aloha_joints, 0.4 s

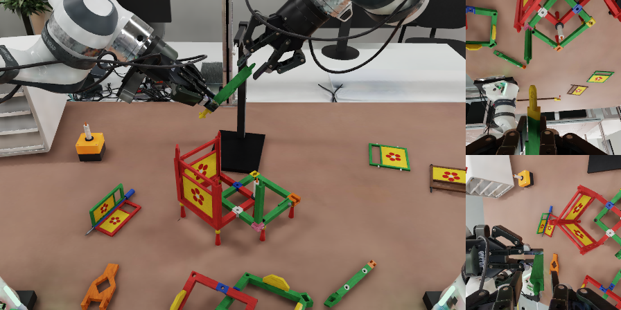R joints 55 -29 2 -135 29 141 44, 247 -41 487, 7 65 -76, -5 -76 -65, 35. L joints -3 -35 -45 -140 -81 125 -87, 253 36 408, -5 -75 -66, 100 -8 2, 15. Camera -502 0 817, 81 -1 -59, 0 -100 1
[-0.050, -0.617, -0.779, -2.451, -1.415, 2.180, -1.514, 0.18, 0.965, -0.510, 0.030, -2.353, 0.514, 2.455, 0.764, 0.41]

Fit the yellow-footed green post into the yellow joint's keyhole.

[-0.050, -0.617, -0.779, -2.451, -1.415, 2.180, -1.514, 0.00, 0.982, -0.496, 0.028, -2.371, 0.538, 2.500, 0.735, 0.41]
